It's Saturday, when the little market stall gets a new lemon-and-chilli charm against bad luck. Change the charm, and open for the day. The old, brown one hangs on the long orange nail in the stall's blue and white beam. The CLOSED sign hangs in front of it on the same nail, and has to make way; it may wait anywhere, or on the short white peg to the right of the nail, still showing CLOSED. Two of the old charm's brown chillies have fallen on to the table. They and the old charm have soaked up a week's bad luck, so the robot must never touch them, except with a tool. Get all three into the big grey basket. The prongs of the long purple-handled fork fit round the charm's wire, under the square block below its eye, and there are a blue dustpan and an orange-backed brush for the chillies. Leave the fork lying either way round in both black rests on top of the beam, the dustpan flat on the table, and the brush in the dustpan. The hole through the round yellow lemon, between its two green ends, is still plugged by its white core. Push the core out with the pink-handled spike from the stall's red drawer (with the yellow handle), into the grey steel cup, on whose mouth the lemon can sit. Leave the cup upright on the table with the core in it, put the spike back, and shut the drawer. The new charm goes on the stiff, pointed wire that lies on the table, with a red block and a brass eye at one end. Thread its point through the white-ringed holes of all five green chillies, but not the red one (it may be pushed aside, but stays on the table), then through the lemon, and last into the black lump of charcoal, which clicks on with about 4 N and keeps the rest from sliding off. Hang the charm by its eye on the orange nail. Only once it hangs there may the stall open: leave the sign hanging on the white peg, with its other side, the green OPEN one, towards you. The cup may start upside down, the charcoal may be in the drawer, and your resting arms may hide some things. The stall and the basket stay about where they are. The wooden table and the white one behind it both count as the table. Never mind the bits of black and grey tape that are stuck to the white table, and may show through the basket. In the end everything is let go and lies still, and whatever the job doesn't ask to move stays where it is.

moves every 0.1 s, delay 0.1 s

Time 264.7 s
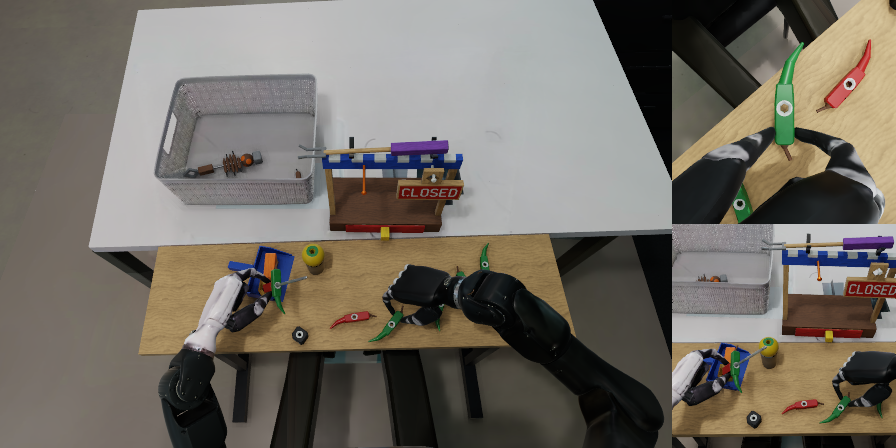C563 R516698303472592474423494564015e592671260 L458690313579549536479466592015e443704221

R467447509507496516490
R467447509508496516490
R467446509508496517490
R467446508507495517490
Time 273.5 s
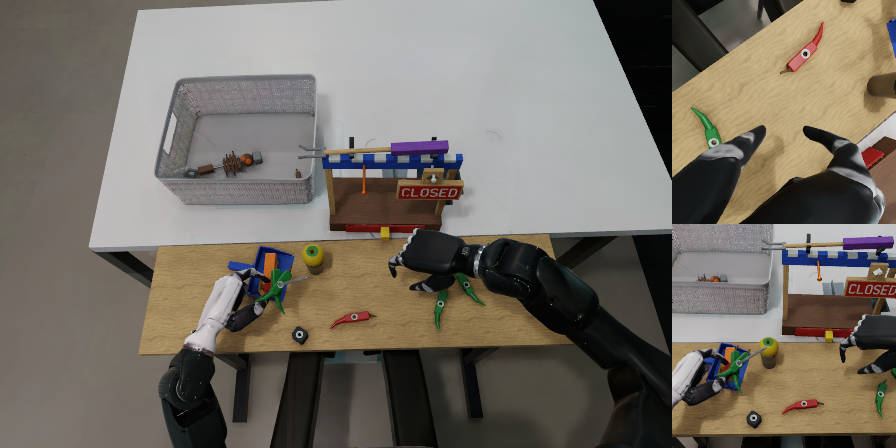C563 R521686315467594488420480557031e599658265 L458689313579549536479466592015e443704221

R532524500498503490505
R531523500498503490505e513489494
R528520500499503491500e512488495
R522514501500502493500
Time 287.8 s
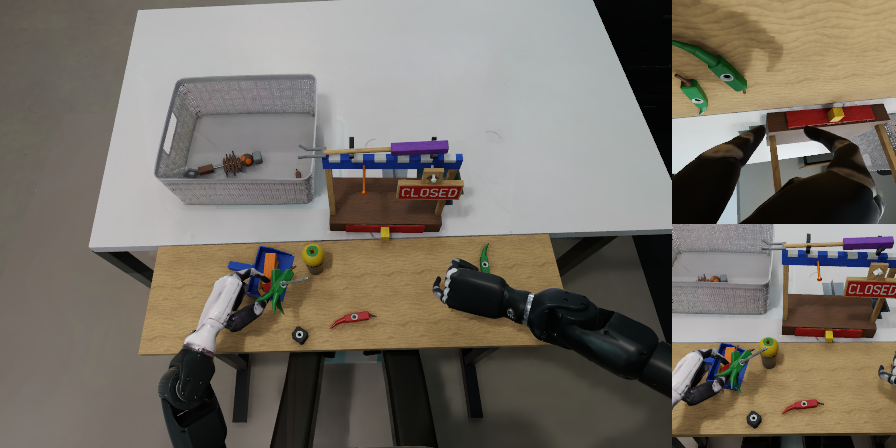C563 R544694318484572567401487490032e616642253 L458689313579549536479466592015e443704221

R519513499504501496500
R514512499502501497500
R511511500503499497500
R511511500503500497500
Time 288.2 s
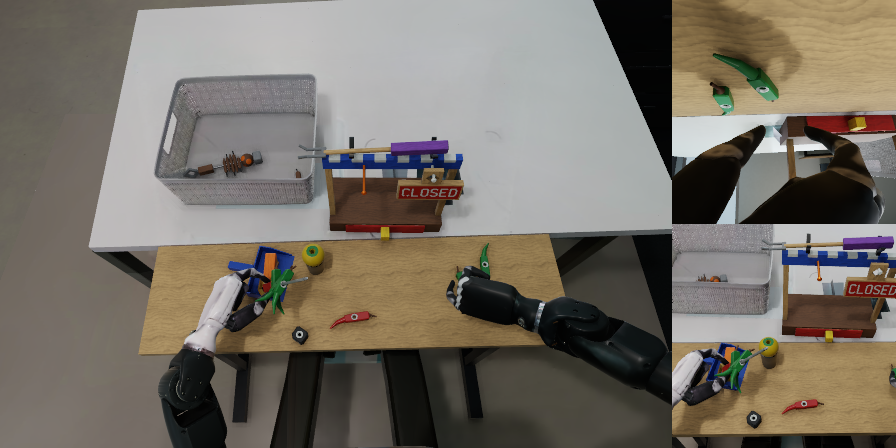C563 R550699318488568572401494488032e617643250 L458689313579549536479466592015e443704221

R509510500502500498500
R507509499502500499500
R507508500
R506508499501500498500
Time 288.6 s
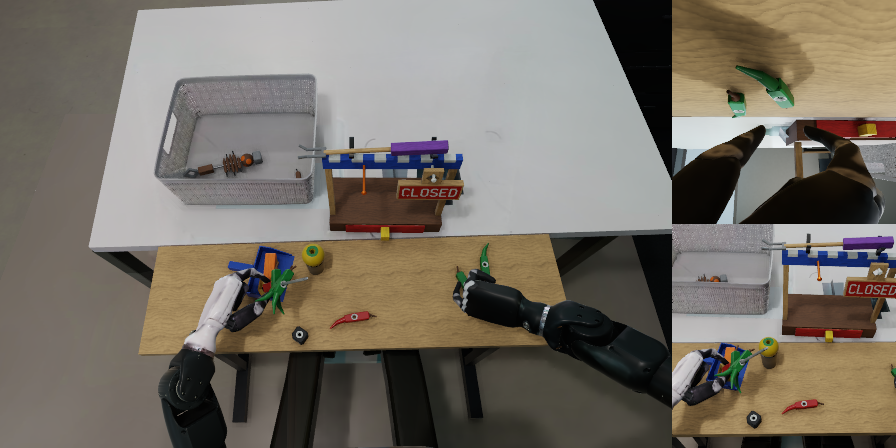C563 R554702318489566575401498488032e618644248 L458689313579549536479466592015e443704221

R506507500
R504506500502500499500
R503504500
R501503498
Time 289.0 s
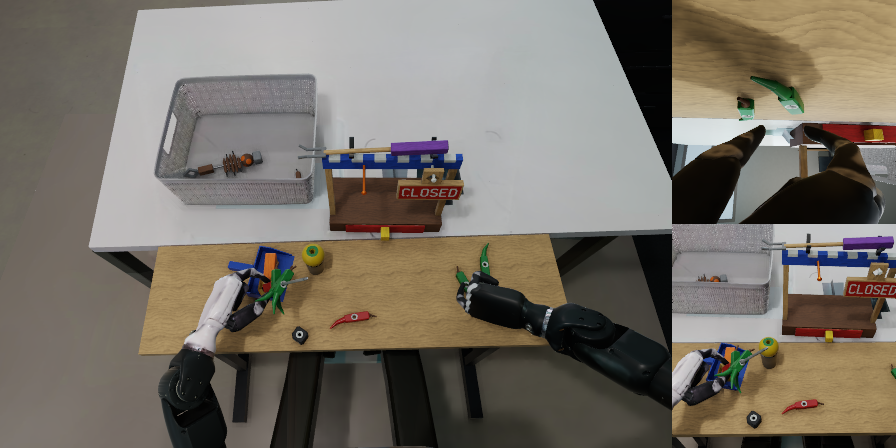C563 R556704318491564576401500488032e618645248 L458689313579549536479466592015e443704221

hold
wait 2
R500506500
R500510500
R499511499
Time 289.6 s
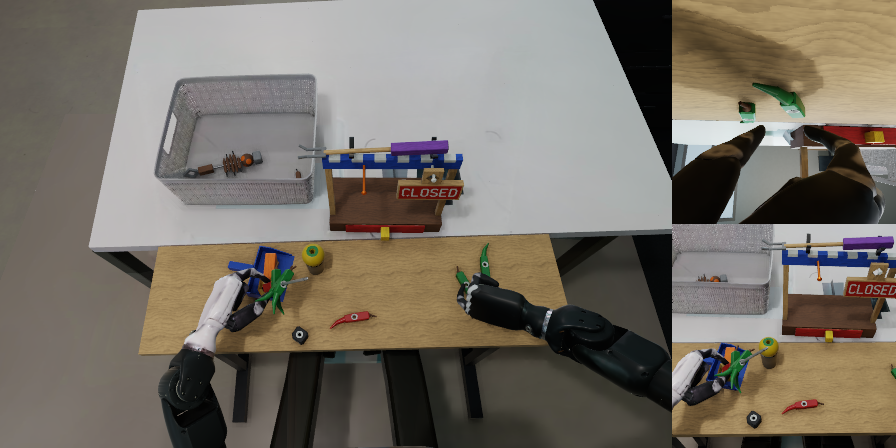C563 R556705318491564576401500488032e617645248 L458689313579549536479466592015e443704221

R499510499
R499509499
R499509499
R499509499
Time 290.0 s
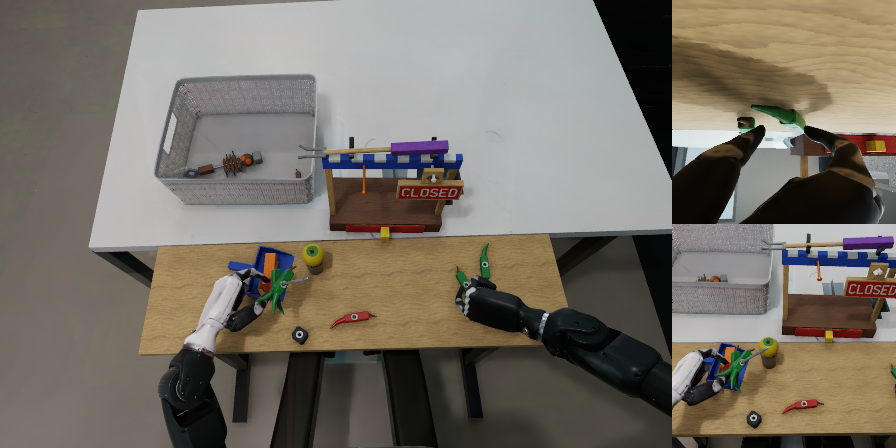C563 R556709318491564576401500488032e616648248 L458689313579549536479466592015e443704221

R500507499
R500504500499500500465
R500501500499500500465
R500500500500500500489
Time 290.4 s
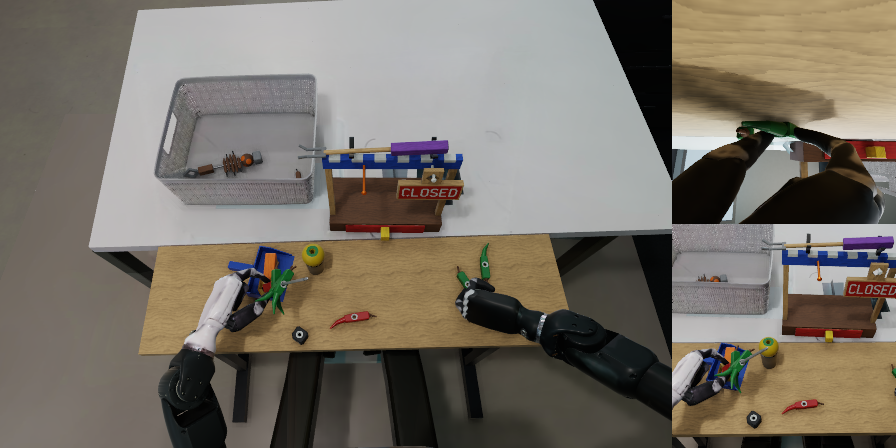C563 R556710318491564576401500488016e616649248 L458689313579549536479466592015e443704221

R499500500500500500489
R499500501500500500489
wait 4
R495479499500500502490
R489457497501500503490
R474451495504498506490
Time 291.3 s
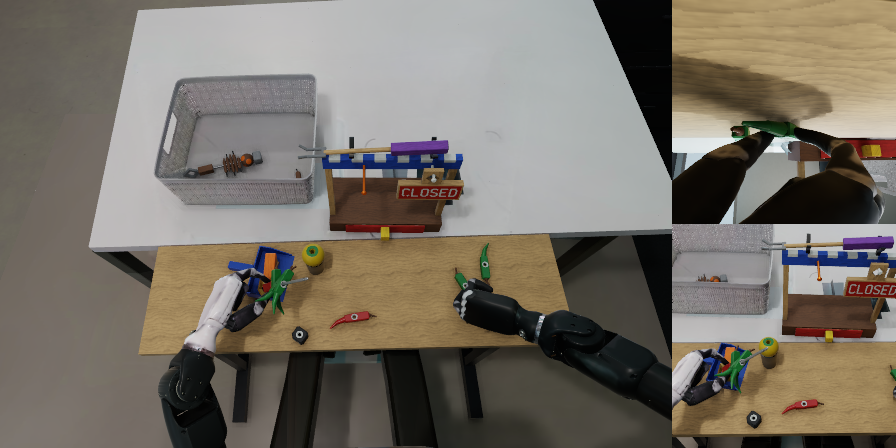C563 R554708317489565575401498488015e616648248 L458689313579549536479466592015e443704221

R463455495506498509490
R454462491505498511490
R450464489504497511490
R449463490504497512490
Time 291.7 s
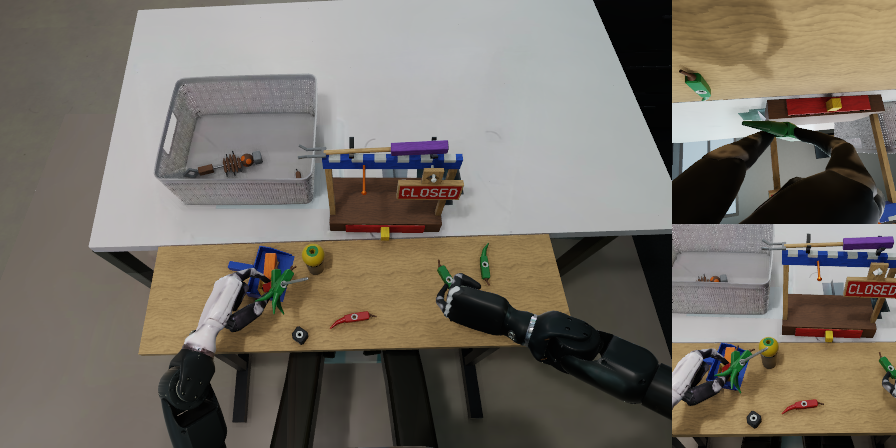C563 R541692314482560578402488487015e617646249 L458689313579549536479466592015e443704221

R449463490505497512490e487520510
R450463489505497512490e483523511
R450464488504497513490
R450467487503497512490
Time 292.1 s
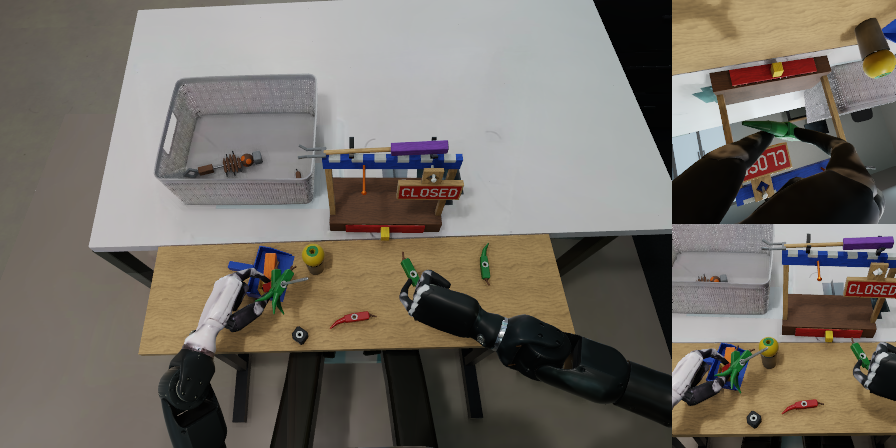C563 R522677311472551581405474483015e611652253 L458689313579549536479466592015e443704221

R449465488504497512490
R448461488505497513490
R447461488505496513490
R447461487505496513490e455528521
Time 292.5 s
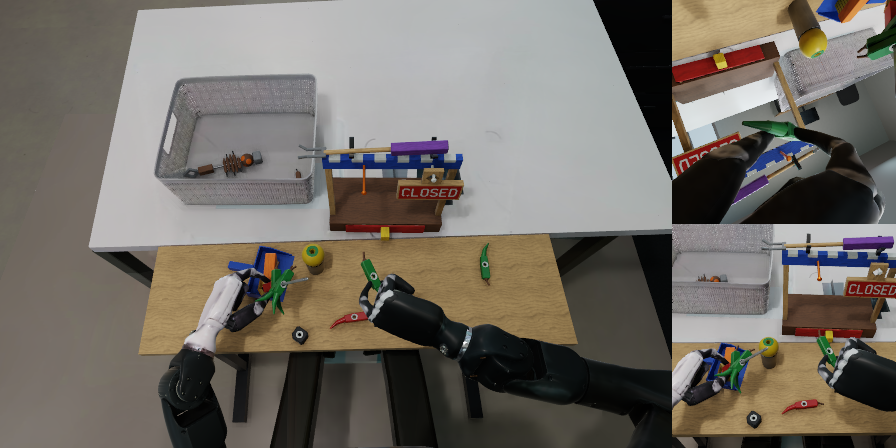C563 R504666307463543583410461480015e601661260 L458689313579549536479466592015e443704221

R448460488505497513490e450528521
R462477491503497509490
R477492494502497505490
R488501499
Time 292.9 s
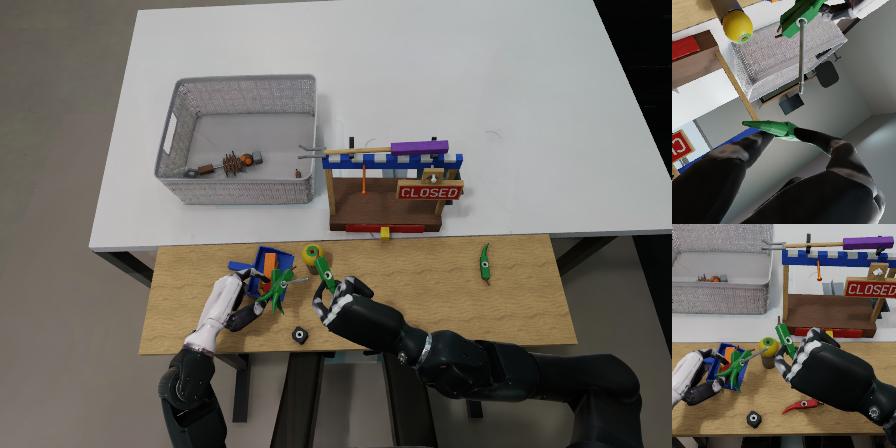C563 R487655303455533583417450475015e586670267 L458689313579549536479466592015e443704221

R492503500
R492503500
R493502500500500501490
R493503500
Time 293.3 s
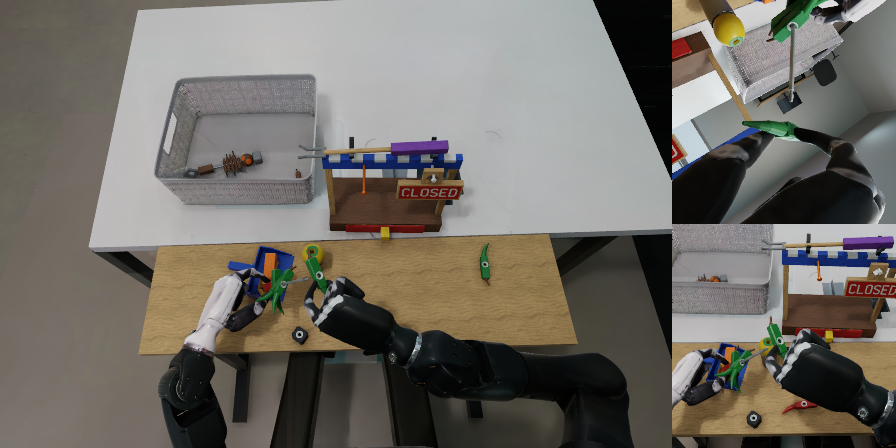C563 R484656303455532583418449474015e583672268 L458689313579549536479466592015e443704221

R495502500
R498502500
hold
hold
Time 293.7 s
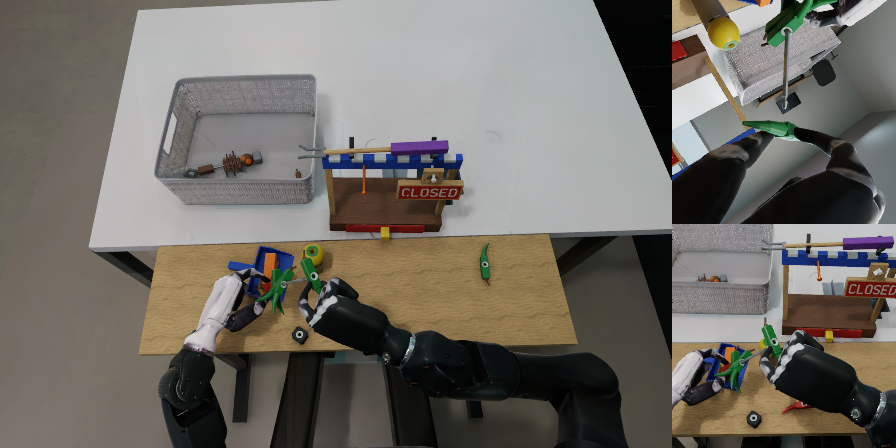C563 R482656303454531583418449474015e581673268 L458689313579549536479466592015e443704221

hold
R500504501501500501490
R498507502
R497509502
R496507502
R496506501
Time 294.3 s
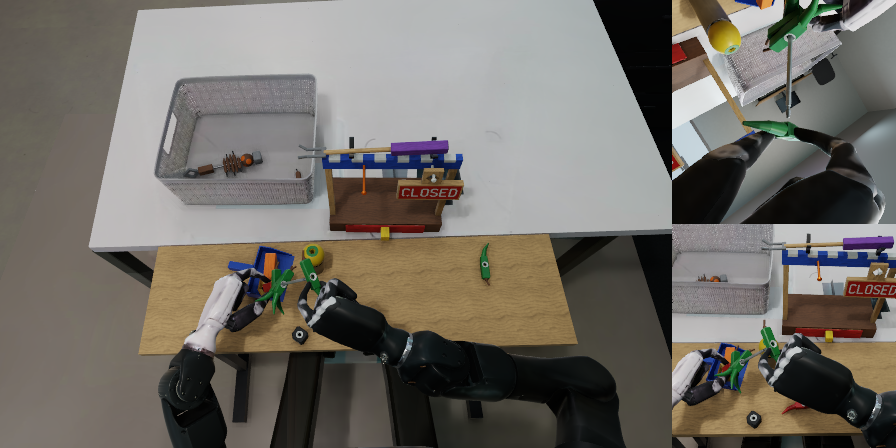C563 R482659304454530584418449474015e580674267 L458689313579549536479466592015e443704221

R496506501
R497504501
R497504501e495508494
R497504501e495509494
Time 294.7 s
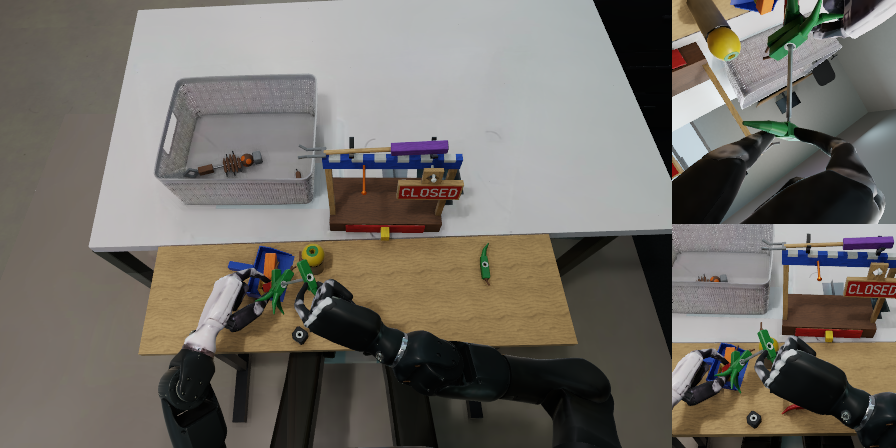C563 R480661305454530584418449474015e579675266 L458689313579549537479466592015e443704221

R496506501
R497505501
R498502500
hold
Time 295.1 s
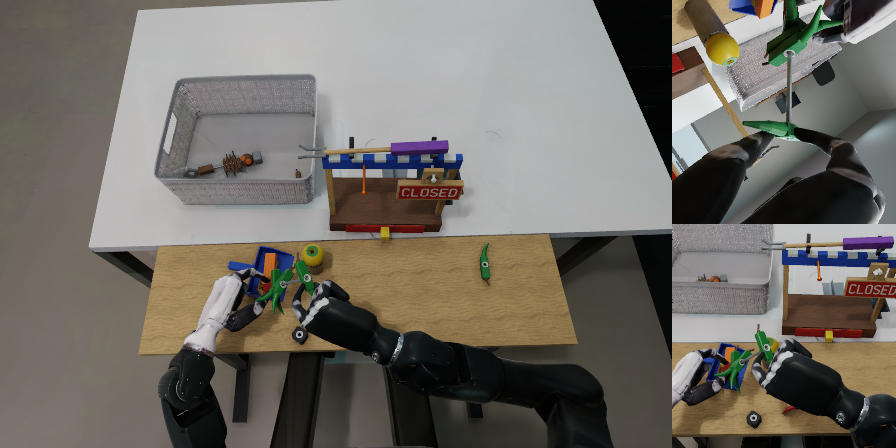C563 R479663305454530584418449474015e577678264 L457689314579549537479466592015e443704221

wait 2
R495507502
R490514503
R492512502
R492511501
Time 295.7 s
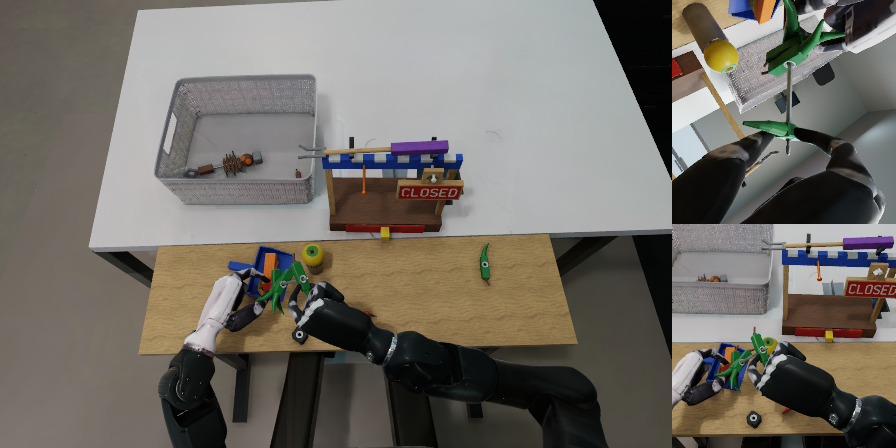C563 R477666306454530584418449474015e575679264 L458690314579549537479466592015e443704221

R492510502
R491512502
R495507501e493508493
R496505500e493508493
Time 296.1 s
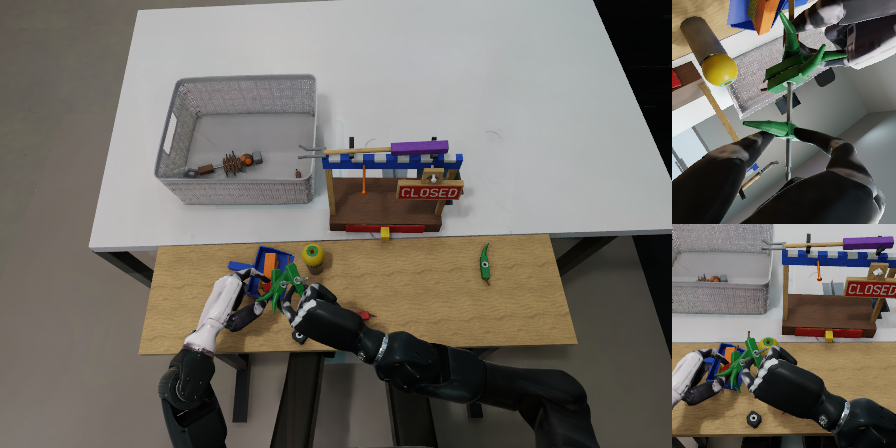C563 R474670307454530584418449474015e572681263 L458690314579549536479466592015e443704221

R496506501
R495507501
R495506501
R495506500
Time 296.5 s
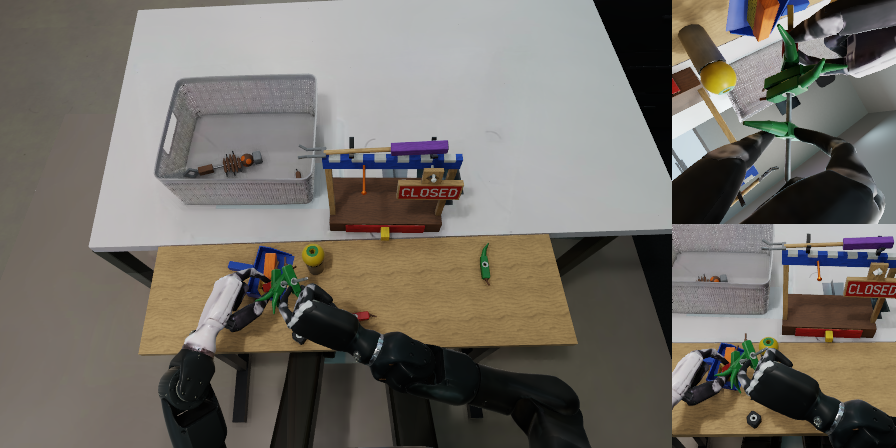C563 R472672307454530584418449474015e570683261 L458690314579549536479466592015e443704221

R496506500
R498504500
Re497504496
Re498503496
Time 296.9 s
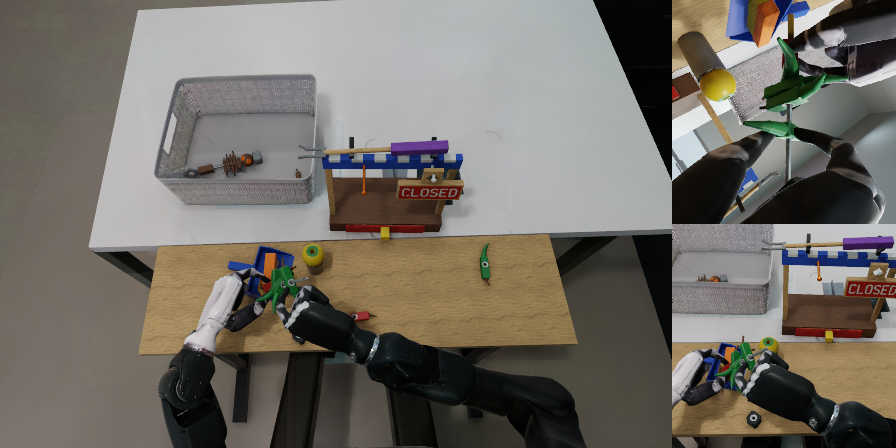C563 R471674307454530584418449474015e569684261 L458689314579549536479466592015e443704221

hold
R500500500500500500524
R500500500500500500524
R500500500500500500514
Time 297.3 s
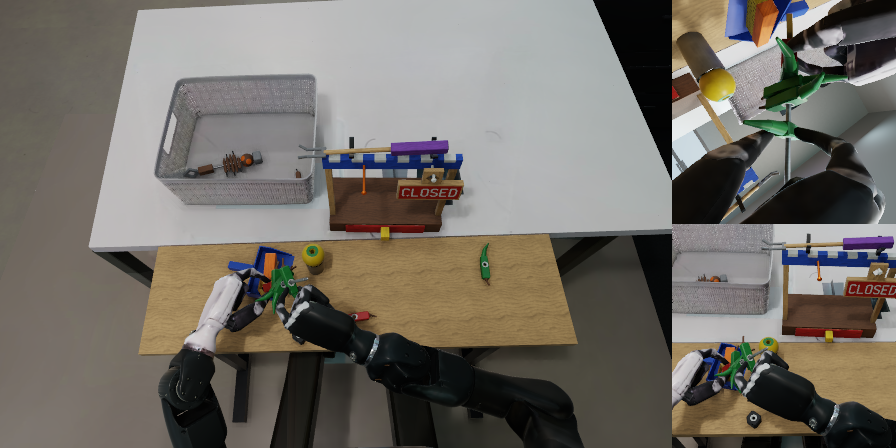C563 R471674307454530584418448474022e568685260 L458689313579549536479466592015e443704221

hold
hold
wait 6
R509490490
R518481481
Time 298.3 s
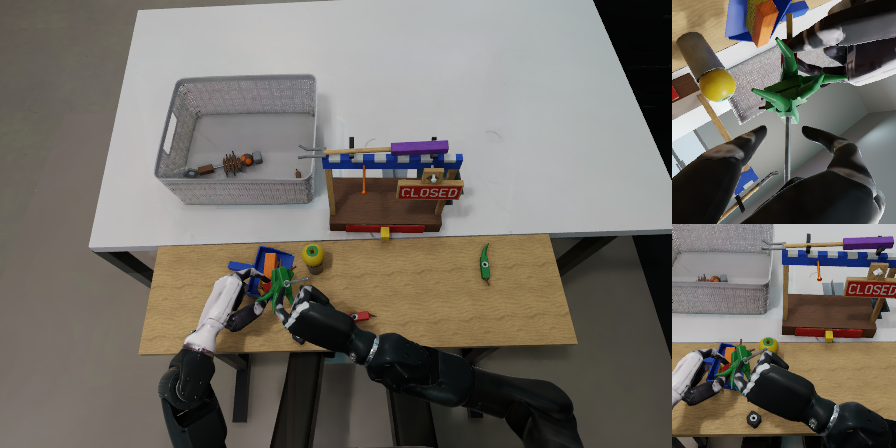C563 R471673306454530584418448474029e569685260 L458689313579549536479466592015e443704221

R527478482500500499500
R533482489499501498500
R528487495
R528500503499502496500
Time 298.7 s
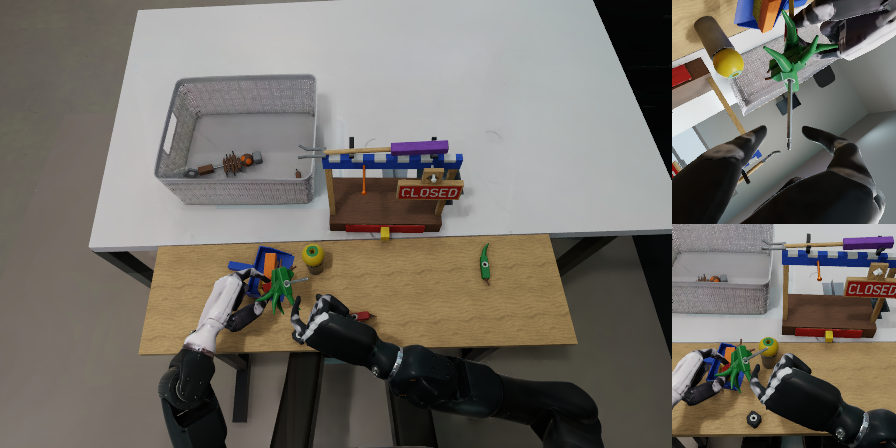C563 R480665300454531583418449474029e578682258 L458689313579549536479466592015e443704221

R532512508497503493500
R536515512497504493500
R536515512498504493500
R536516512497504493500
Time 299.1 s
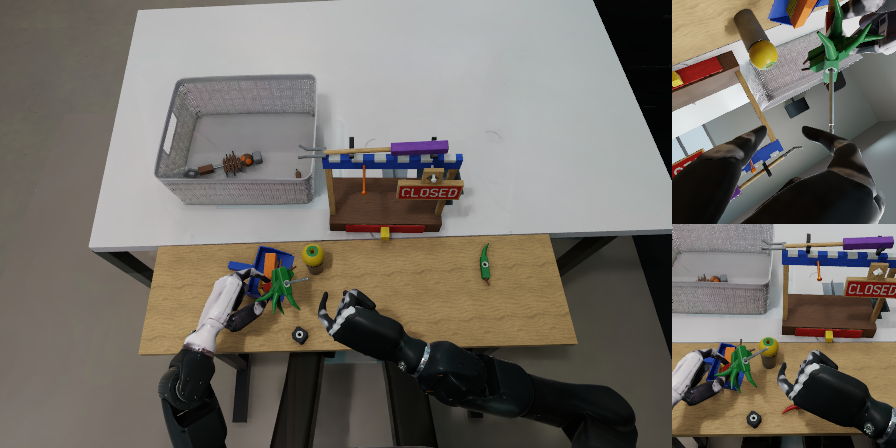C563 R491668303459537584414454478029e588677256 L458689313579549536479466592015e443704221

R536516512497504493500
R537516513497504493500
R537517513497504493500
R537517513497504493500e522487486
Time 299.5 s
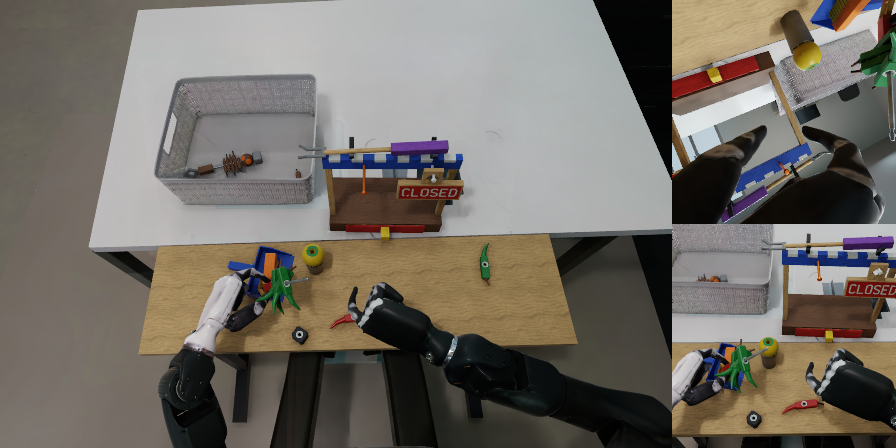C563 R504674307465543583410461483029e598672253 L458689313579549536479466592015e443704221

R537517512497504493505
R537517512497504493505
R537517512497504493500
R537516513497504493500
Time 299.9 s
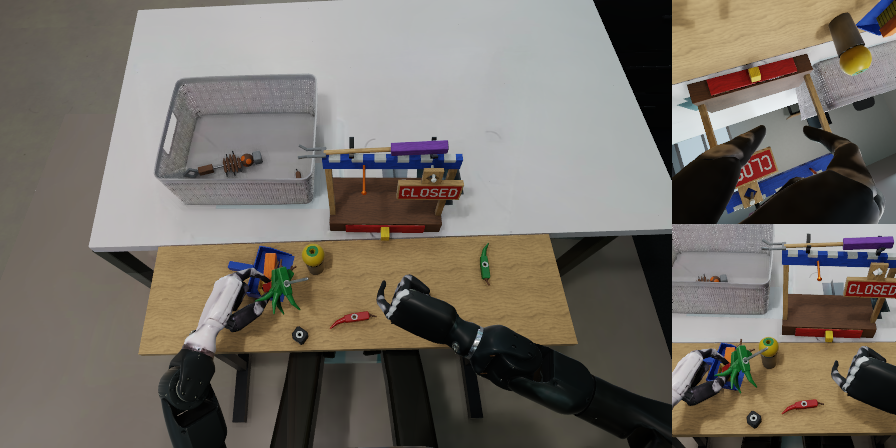C563 R516680311472548583406468487031e605667249 L458689313579549536479466592015e443704221

R537516512496504493500
R537515512497504493500
R537515512497504493500
R537516512497504493500
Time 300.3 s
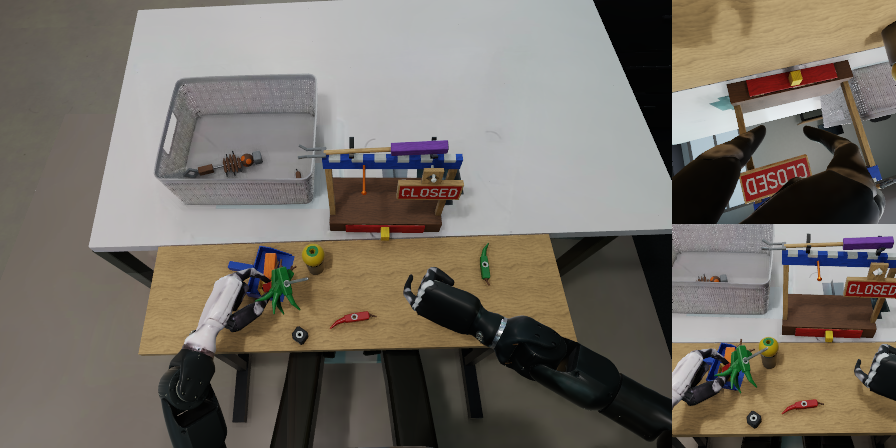C563 R529686316480554582403476492031e611661246 L458689313579549536479466592015e443704221

R536515512497504493500
R536515512497504493500
R536515512497503493500
R536514512497504493500
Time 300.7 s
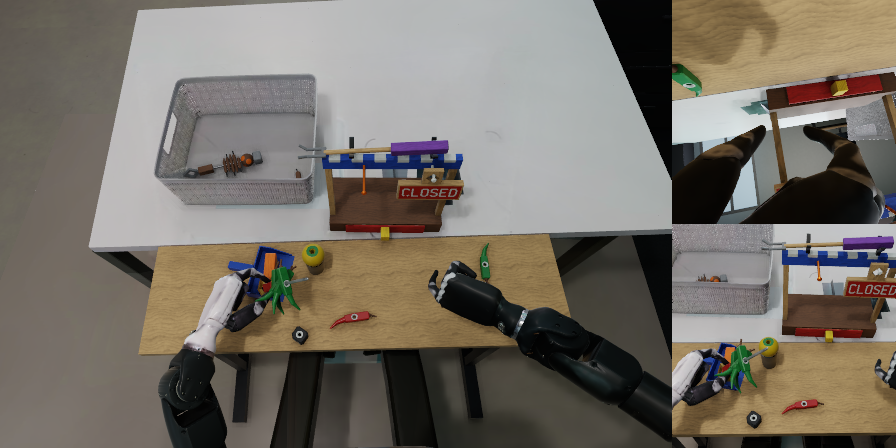C563 R542692320488558580401484497031e614657244 L458689313579549536479466592015e443704221

R536513512497504493505
R533512511497503494505
R529510511498503495500
R522507509499503496500
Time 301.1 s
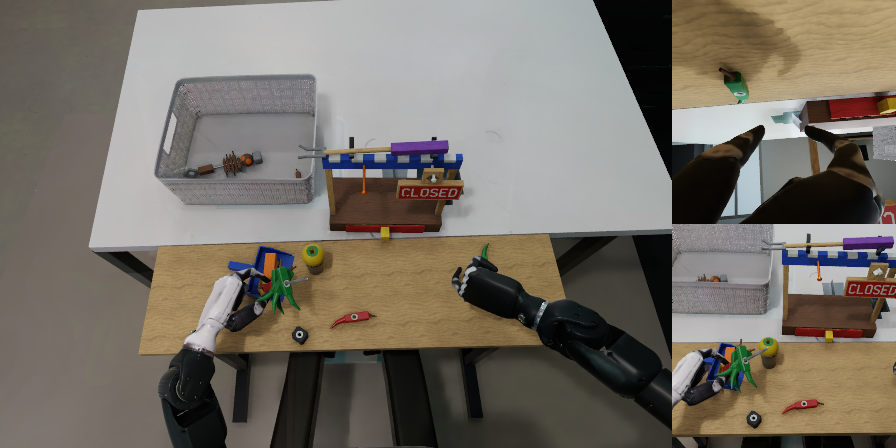C563 R555698324497562578400493502033e616654243 L458689313579549536479466592015e443704221

R517507507499502497500
R513508505499501497500
R511507505
R508505504
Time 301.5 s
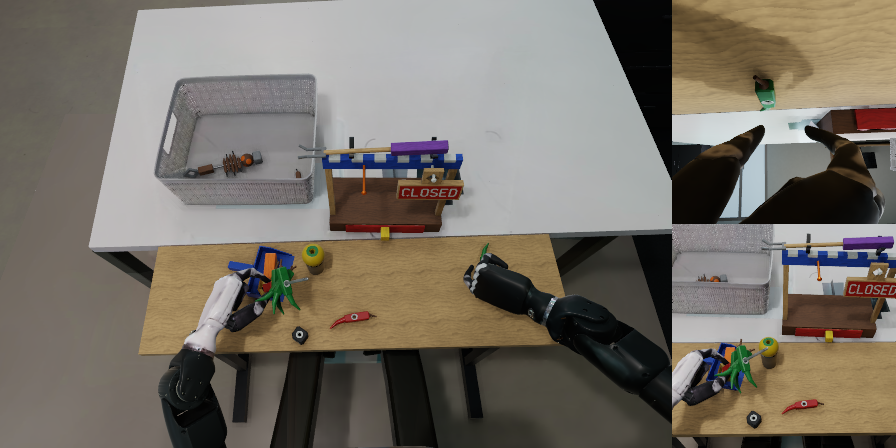C563 R562701326501564577400496504033e616653244 L458689313579549536479466592015e443704221

R507504504500501499500e501494505
R506504504e501494505
R506502504500501498500
R507501505
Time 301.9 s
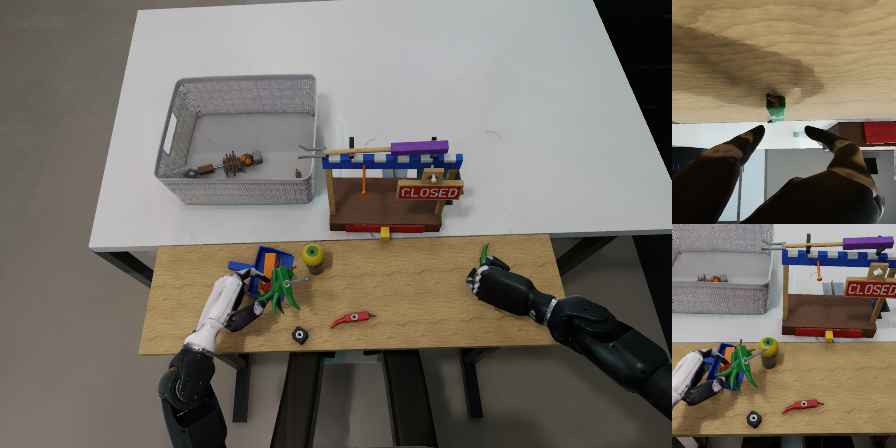C563 R564705326502565576400498504033e616652245 L458689313579549536479466592015e443704221

R506501505
R504500503
R501498502
R500498502
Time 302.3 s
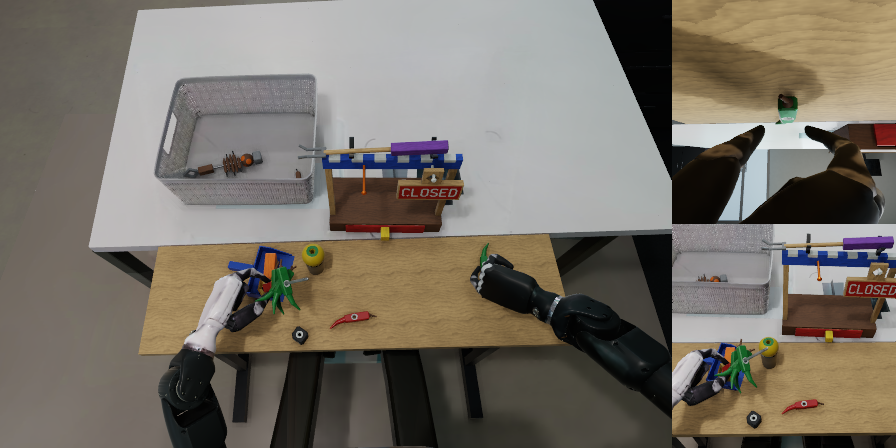C563 R566706327504565576400499505033e616652245 L458689313579549536479466592015e443704221

R500498502
R500498502
R500498502
R500498501
hold
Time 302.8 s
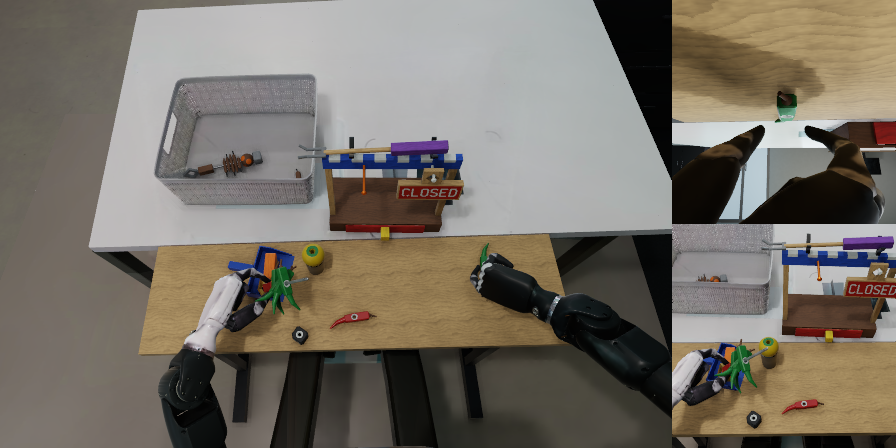C563 R566705327503565576400499505033e616652245 L458689313579549536479466592015e443704221

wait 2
R500505500
R500509500
R501511500
R499511499
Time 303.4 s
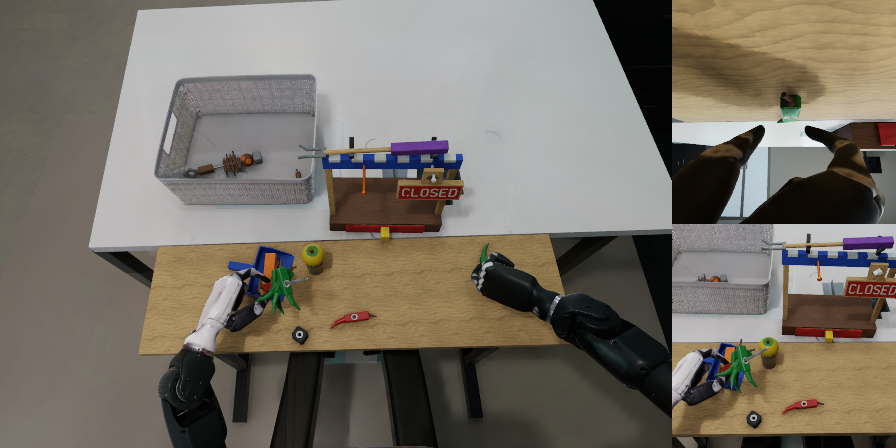C563 R566706328504564577400500506033e616652245 L458689313579549536479466592015e443704221

R499510498
R499510498
R500511498
R500509498
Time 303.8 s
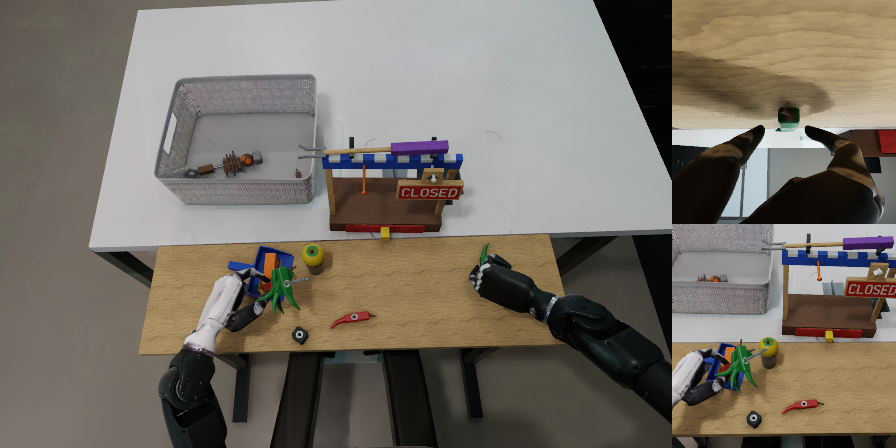C563 R566709329504564577400499505033e615654246 L458689313579549536479466592015e443704221

R500506497499500499464
R500503497499500499464
R500502498499500500489
R500502499500500500489
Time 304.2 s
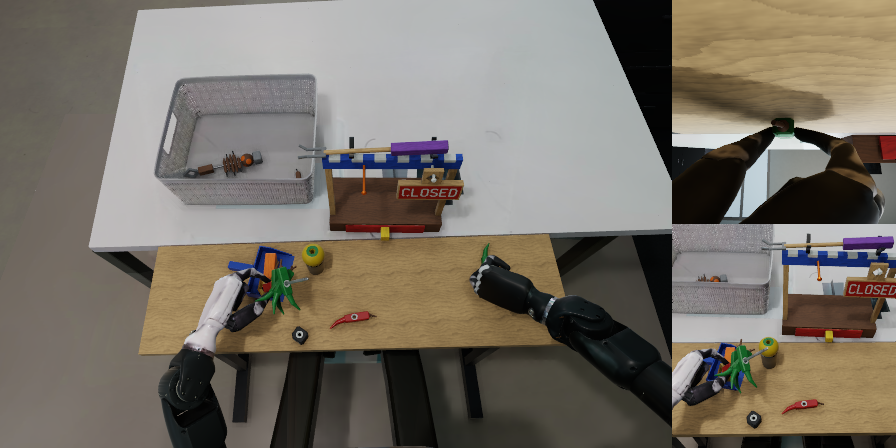C563 R566710329504564577400500506015e614655246 L458689313579549536479466592015e443704221

R500502499500500500489
R500502498
R500502498
R500502499
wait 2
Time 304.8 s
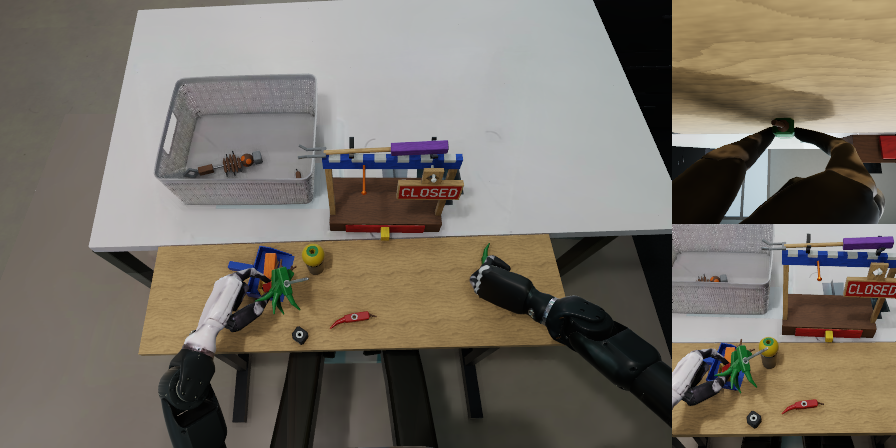C563 R566710329504564577400500506015e615654246 L458689313579549536479466592015e443704221

R494480497500499501490
R488459496501498502490
R473453493504496505490
R464457492507495507490
R455463488506494509490
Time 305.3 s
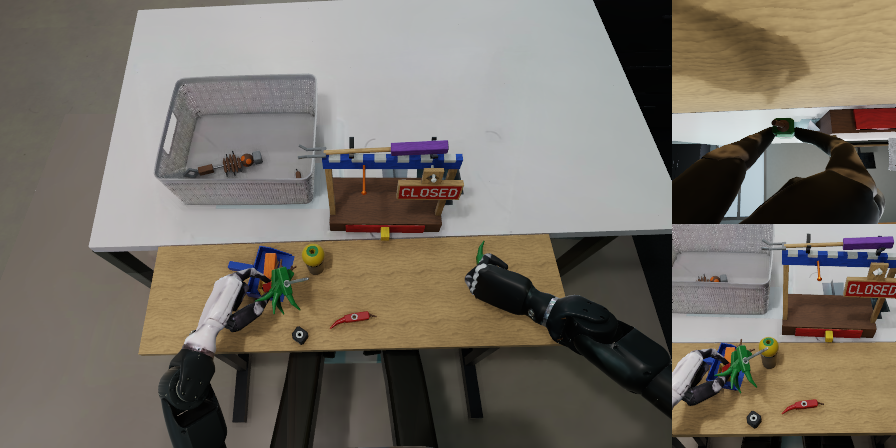C563 R559699325499563578400495502015e617651245 L458689313579549536479466592015e443704221

R452467486505494510490
R451467487506493510490
R451467486506493510490
R451467487506494510490
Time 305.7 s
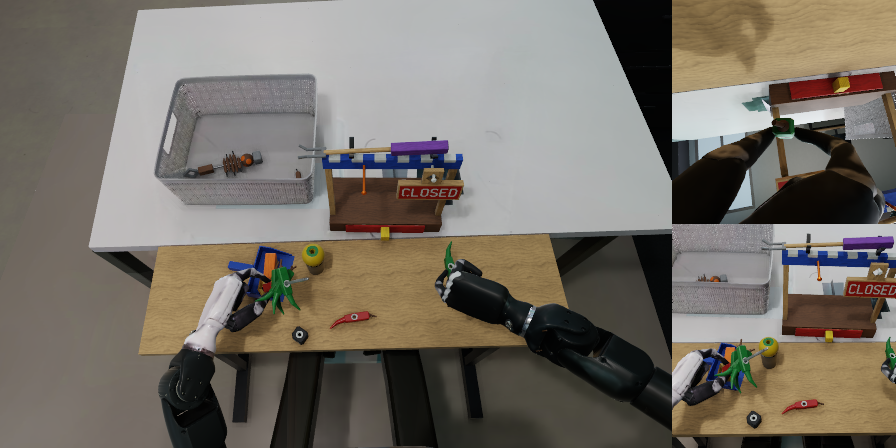C563 R541688319485557581402483493015e615653246 L458689313579549536479466592015e443704221

R450465487506494511490
R450464487506493511490
R450464486507493510490
R450464487507493510490
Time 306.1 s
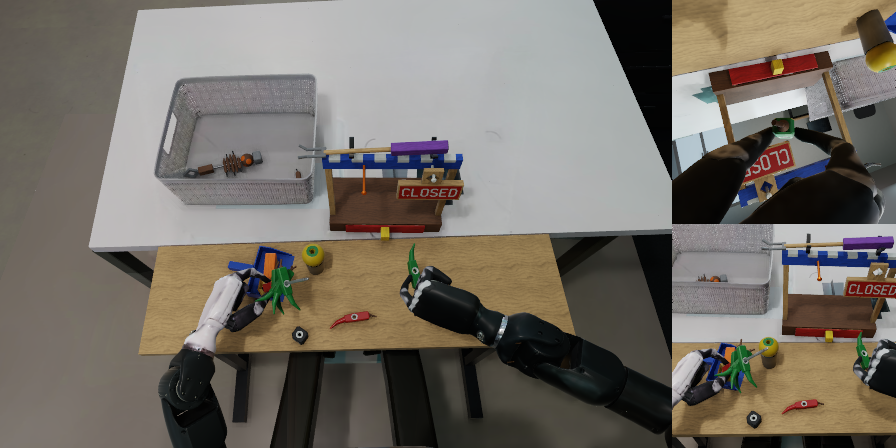C563 R522677313472549582405471484015e610658250 L458689313579549536479466592015e443704221

R448464486506493511490
R449464486506493511490e467523520
R448464485506492511490e463523521
R449465484506493511490
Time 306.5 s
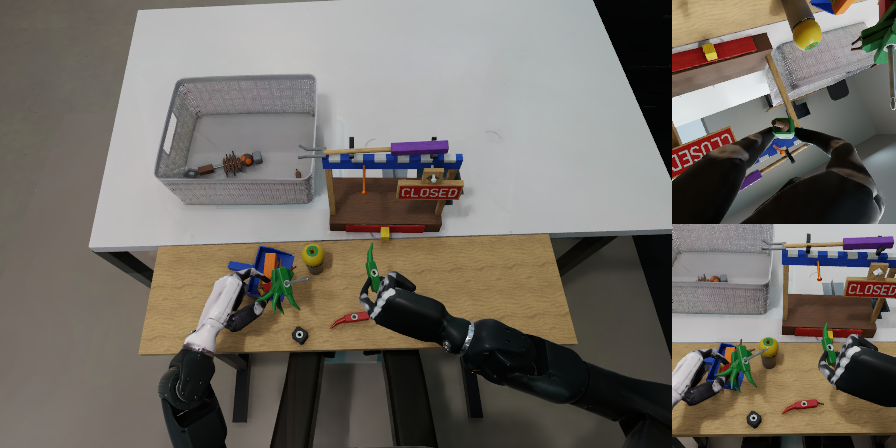C563 R503665308459538583412461474015e600666257 L458689313579549536479466592015e443704221

R448464484506493511490
R462478489504494507490
R477492495503497504490
R489500500
